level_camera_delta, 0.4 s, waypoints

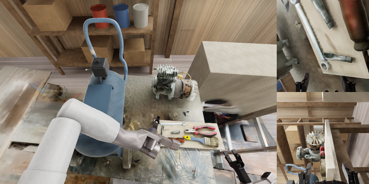R 493 779 90, -22 0 98, 0 100 0, 70. L 90 758 256, 22 75 62, -41 65 -65, 70. Camera 800, -2 84 54, 100 2 0

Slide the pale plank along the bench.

R500500500 L515500489498501497500
